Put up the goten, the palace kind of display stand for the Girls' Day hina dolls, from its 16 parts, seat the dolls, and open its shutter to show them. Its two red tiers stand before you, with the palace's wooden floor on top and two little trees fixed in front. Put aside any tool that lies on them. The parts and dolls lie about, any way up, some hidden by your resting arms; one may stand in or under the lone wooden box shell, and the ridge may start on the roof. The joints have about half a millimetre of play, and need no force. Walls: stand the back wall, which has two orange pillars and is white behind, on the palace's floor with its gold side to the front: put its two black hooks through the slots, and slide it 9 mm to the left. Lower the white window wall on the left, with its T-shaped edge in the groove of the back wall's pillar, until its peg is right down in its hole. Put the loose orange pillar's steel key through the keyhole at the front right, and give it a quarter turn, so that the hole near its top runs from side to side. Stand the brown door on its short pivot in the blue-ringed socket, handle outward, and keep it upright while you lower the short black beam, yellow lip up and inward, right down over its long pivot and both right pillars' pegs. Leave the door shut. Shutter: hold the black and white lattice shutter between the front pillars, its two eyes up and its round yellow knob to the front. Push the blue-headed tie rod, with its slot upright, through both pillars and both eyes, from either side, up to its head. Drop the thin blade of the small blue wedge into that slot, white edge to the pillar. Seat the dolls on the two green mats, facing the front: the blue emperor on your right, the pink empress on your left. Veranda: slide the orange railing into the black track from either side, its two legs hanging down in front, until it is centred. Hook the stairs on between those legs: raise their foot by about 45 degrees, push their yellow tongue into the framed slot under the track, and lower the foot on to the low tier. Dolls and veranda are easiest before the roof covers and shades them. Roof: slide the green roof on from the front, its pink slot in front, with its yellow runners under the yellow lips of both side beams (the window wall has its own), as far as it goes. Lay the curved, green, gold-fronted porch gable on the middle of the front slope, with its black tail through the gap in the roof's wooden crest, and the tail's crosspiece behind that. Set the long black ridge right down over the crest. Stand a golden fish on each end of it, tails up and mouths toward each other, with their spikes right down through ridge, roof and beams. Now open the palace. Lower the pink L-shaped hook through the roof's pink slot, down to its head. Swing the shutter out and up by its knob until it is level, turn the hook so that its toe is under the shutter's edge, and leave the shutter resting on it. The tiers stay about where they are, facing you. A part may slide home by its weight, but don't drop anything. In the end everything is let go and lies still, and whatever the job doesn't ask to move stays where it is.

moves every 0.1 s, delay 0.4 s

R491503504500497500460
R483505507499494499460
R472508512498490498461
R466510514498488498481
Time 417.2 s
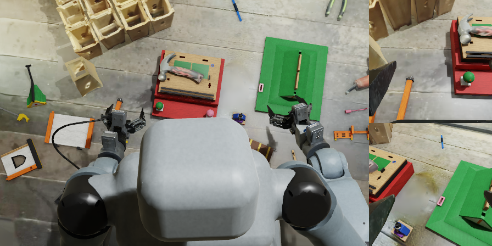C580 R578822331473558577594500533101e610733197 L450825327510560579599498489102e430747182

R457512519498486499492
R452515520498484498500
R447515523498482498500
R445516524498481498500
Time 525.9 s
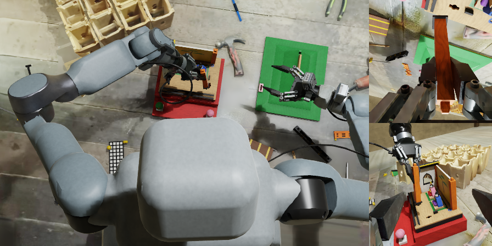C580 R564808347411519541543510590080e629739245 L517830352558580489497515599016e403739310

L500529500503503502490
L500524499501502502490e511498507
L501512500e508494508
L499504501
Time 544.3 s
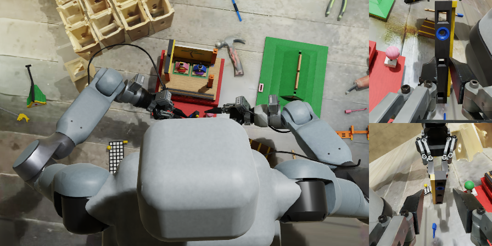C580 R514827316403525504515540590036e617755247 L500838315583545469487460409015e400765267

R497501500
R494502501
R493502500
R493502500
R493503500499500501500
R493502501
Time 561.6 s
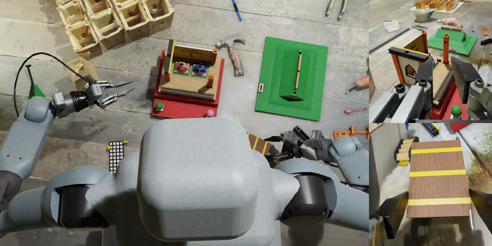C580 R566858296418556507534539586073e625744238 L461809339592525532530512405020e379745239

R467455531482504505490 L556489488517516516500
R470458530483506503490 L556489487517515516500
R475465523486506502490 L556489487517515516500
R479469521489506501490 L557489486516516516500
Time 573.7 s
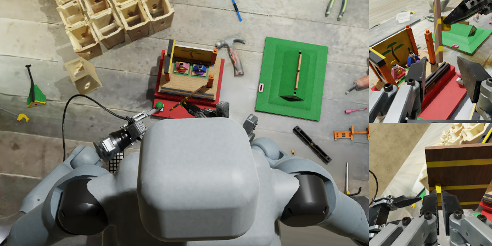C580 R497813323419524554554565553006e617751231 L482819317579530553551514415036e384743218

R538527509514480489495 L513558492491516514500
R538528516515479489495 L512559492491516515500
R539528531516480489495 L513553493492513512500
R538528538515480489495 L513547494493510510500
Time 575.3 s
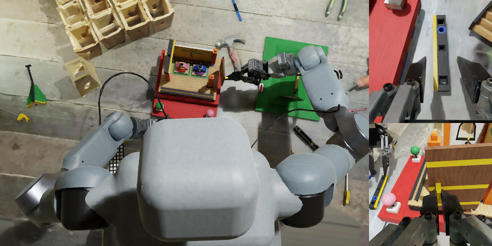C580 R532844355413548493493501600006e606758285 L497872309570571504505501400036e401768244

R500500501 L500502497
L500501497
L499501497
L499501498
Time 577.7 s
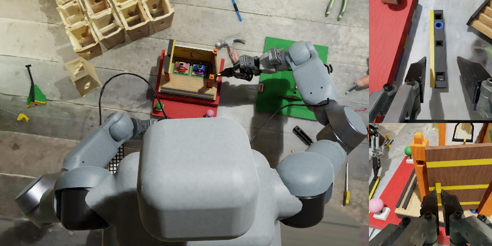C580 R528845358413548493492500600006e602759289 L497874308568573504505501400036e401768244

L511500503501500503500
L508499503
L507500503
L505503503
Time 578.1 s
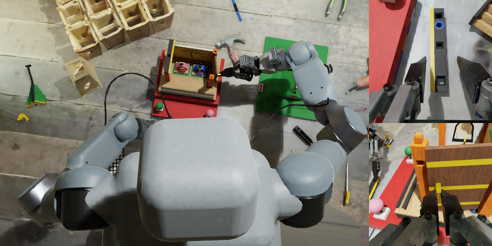C580 R528845358413548493492500600006e602759289 L499875308565576504504501400036e403769245

L505503502
L505504502
L506504503
L505503502
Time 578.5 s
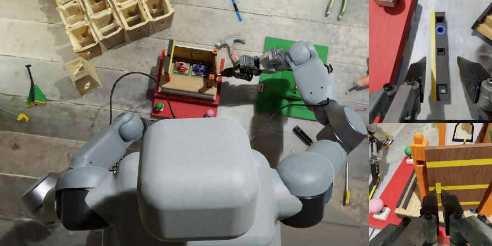C580 R528845358413548493492500600006e602759289 L501876308563577504504502400036e404770245

L505503502
L506504503
L506503502
L503501502501500500463
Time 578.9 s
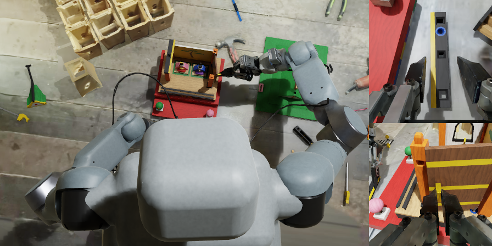C580 R528845358413548493492500600006e602759289 L502878308563577504504502400036e406771246

L501500502501500500463
L502499502501500500474
L502499502500500500480
L502499501500500500480
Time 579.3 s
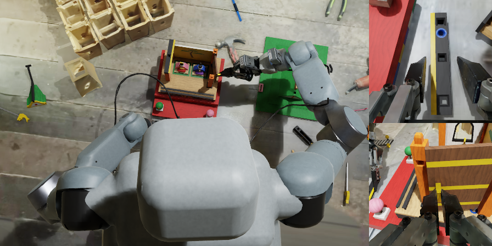C580 R528845358413548493492500600006e602759289 L503879308563577504504502400026e407772246

L502499501500500500480
L502499501
L502499501
L502499501
L502499501
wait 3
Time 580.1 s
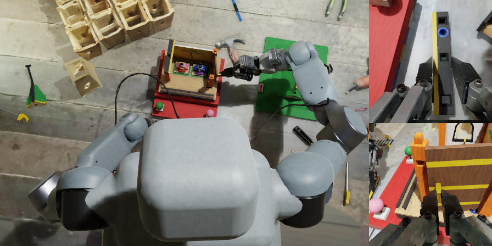C580 R528845358413548493492500600006e602759289 L504879308563578504504502400021e408772246

hold
R500500500500499500495
R500501500
hold
R502501499
hold
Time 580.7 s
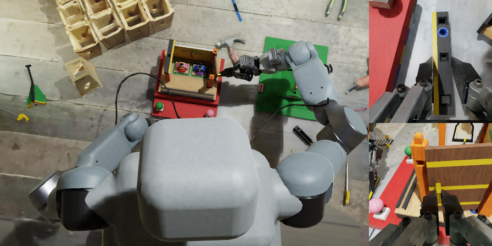C580 R528845358413548493492500600006e602759289 L504879308563577504504502400021e408772246

hold
hold
hold
hold
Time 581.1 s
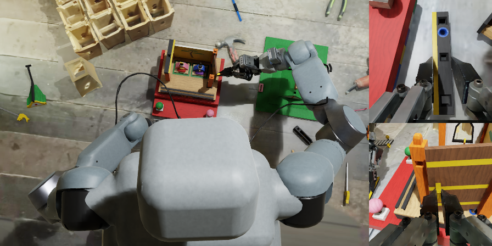C580 R528845358413548492491500600006e601759290 L504879308563577504504502400021e408772246

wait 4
R500501500
R500502500
R500503500
R499504500
R498504500
R499504500e501497505
R500503499e502496505
R501503500
R500502500
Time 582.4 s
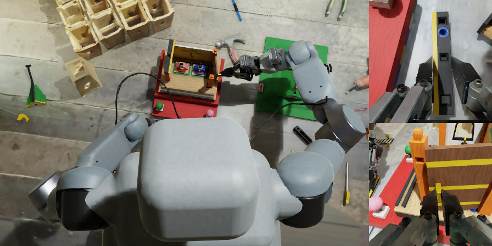C580 R528846358413548492491500600006e601759291 L504879308563577504504502400021e408772246

hold
R500500500
hold
hold
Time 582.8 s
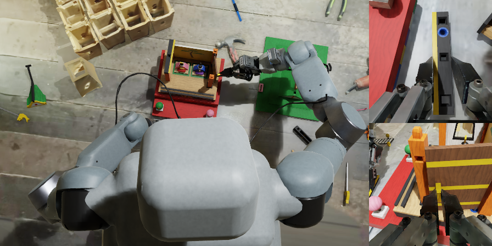C580 R528847358413548492491500600006e601758292 L504879308563577504504502400021e408772246

hold
hold
L498490502500499499490
L496481503500498499490
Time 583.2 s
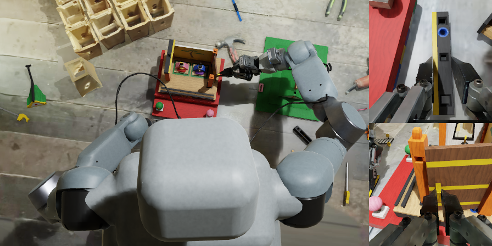C580 R528846358413548492491500600006e601758292 L504879308563577504504502400021e407772246

L491471506500496500490
L490464507500495500490
L482457516501491499490
L475455522501487499490
L467457529500484499490
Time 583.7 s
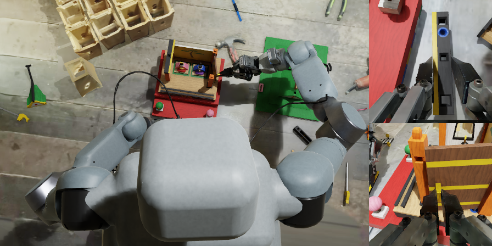C580 R528846358413548492491500600006e601758292 L502873310563577506508502400021e404769244

L465457531500482499490
L458465536501480499490
L457471536501479499490
L453488538500477500490
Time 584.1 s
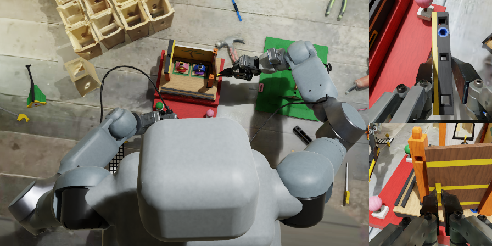C580 R528846358413548492491500600006e601758292 L493856319562576517525502403021e397764238

L452500539500476499490
L453519537500477499490
L454532534500478499490
L459542530499480499490
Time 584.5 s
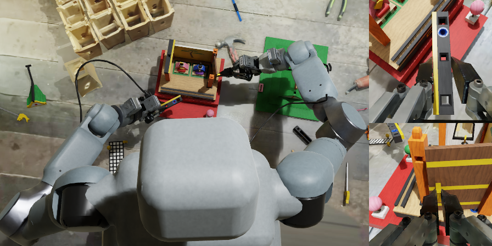C580 R528846358413548492491500600006e601758292 L476844334555575536553502415021e395761231

L461546528499481499490
L466546524499484500490
L470545519499487500490
L480541513499491500490
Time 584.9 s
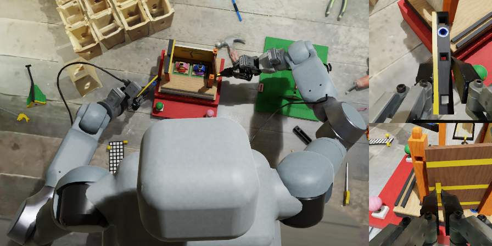C580 R528846358413548492491500600006e601758292 L459854349543574552576502435021e402765229

L487539506499495500490
L493530501499497500490
L495524499
L498513499
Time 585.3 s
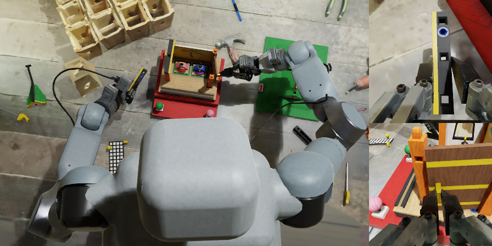C580 R528846358413548492491500600006e601758292 L448870359533574559587501451021e411772234

L499506499
L499503498
L500503497
L500503497
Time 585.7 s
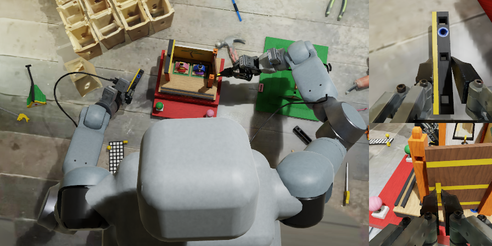C580 R528846358413548492491500600006e601758292 L446878360531574560588501453021e414774237

L500503497
L500502497
L500502497
L500502497
L500502497
L500502497
L500502497
L500502498
L500502498
L500502498
L500502498
L500502498
L500502498
L500504498
L500506498
L499507498
L500500500
L500500500
L500499500
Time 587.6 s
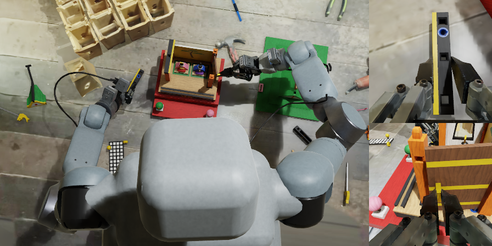C580 R528846358413548492491500600006e601758292 L446879360531573560588501453021e415774238

hold
hold
hold
hold
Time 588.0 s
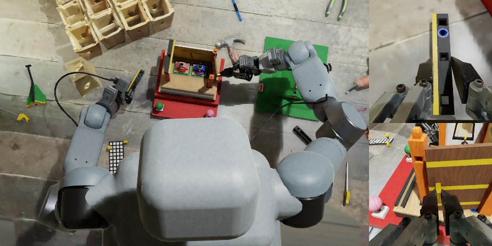C580 R528846358413548492491500600006e601758292 L447879360531574560588501453021e415775238

L499500501501500500514
L499500501501500500513
L500500501501500500511
L501497503
L501497504
L500497504
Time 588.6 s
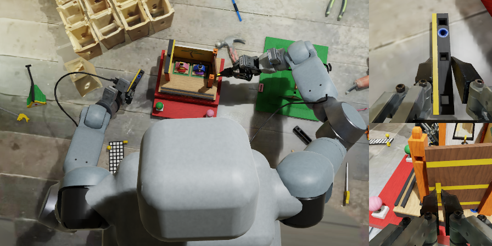C580 R528846358413548492491500600006e601758292 L446880359531574559588501453030e415775238

L500497505
L499490501
L497483498
L494480495503500500505
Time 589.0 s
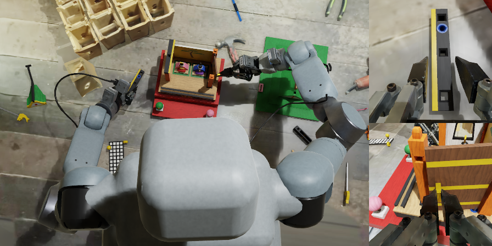C580 R528846358413548492491500600006e601758292 L446880359531574559588501453032e414774237

L494481494505500500505
L495487493505499500500
L495491495505499500500
L496494500503499500500
L497496503
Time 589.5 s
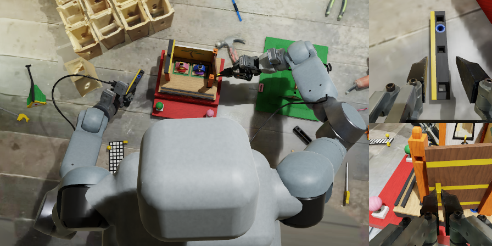C580 R528846358413548492491500600006e601758292 L445875355531573561588502452036e413772233

L498495506
L499495506
L499495505
L499496504
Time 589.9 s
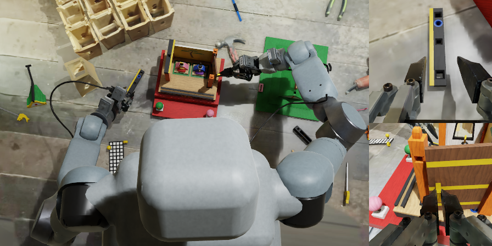C580 R528846358413548492491500600006e601758292 L444874352531571563588504453036e412771229

L499497503
L499498503
L499498503
L499498503
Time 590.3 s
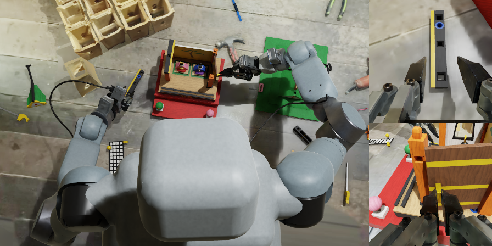C580 R528847358413548492491500600006e601758292 L444873353531571563588504453036e412771229

L499498503
L499498503
L500499502
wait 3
L501502502
L502504504500501501500
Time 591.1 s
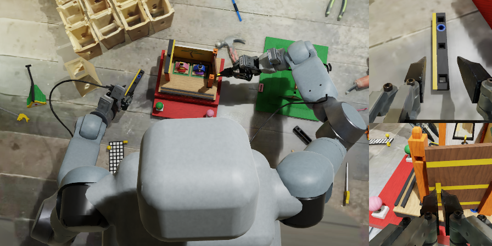C580 R528847358413548492491500600006e601758292 L444873354530571564588504453037e412771229

L504505504
L505505503
L505505502
L505506503
L505506504500500501500
L504505503
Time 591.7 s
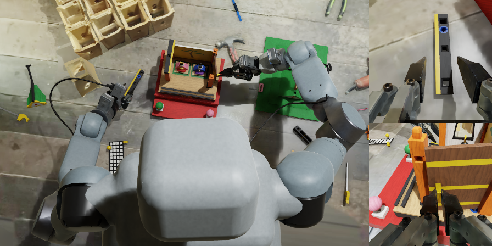C580 R528847358413548492491500600006e601758292 L444874356530571564588505453037e412772231

L505505502
L504506503
L504506503
L504506503
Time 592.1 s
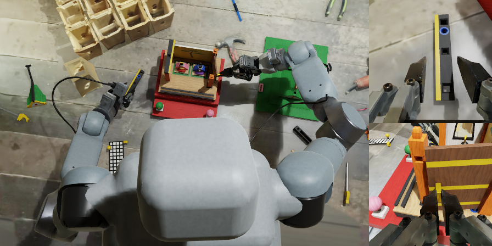C580 R528847358413548492491500600006e601758292 L445876357529571564588506453037e414773233

L505507503
L505506503
L504506503
L504506503
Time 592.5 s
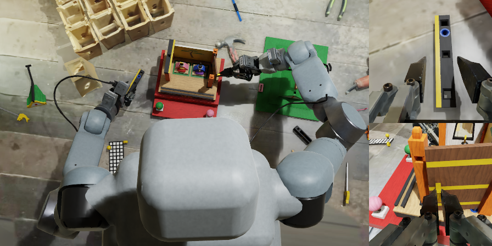C580 R528847358413548492491500600006e601758292 L445878359529571564588506453037e415774235

L505506503
L504504501500501500463
L503502500500501500463
L502501499499500500474
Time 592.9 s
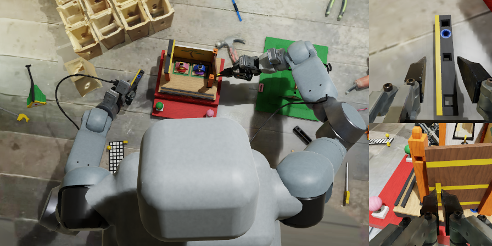C580 R528847358413548492491500600006e601758292 L446880361529571564588506453037e416775237

L502501498499500500480
L502501498499500500479
L502501498500501500480
L502501498
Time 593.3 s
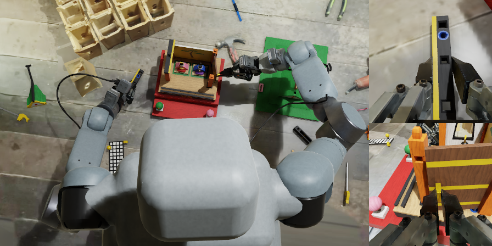C580 R528847358413548492491500600006e601758292 L447880361529571564588506453021e417775238

L502502498
L502502498
L502501498
L502501498
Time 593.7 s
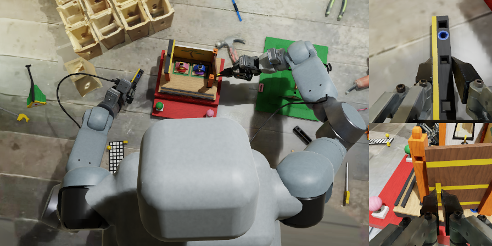C580 R528847358413548492491500600006e601758292 L447880362529571564588506453021e416775238

L502501498
L502501498
L502501498
L502501498
L501501499
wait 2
L500496499
L500490499
L500481501
L499475503
L498469504
L499465503
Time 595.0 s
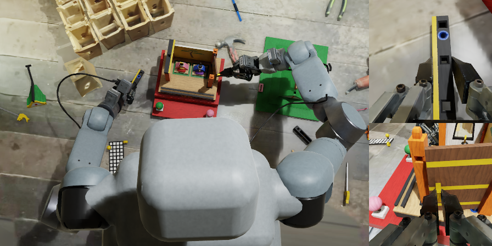C580 R528847358413548492491500600006e601758292 L447879360530572563587506452021e416775237

L499459504
L500456505
L499454506
L499453505
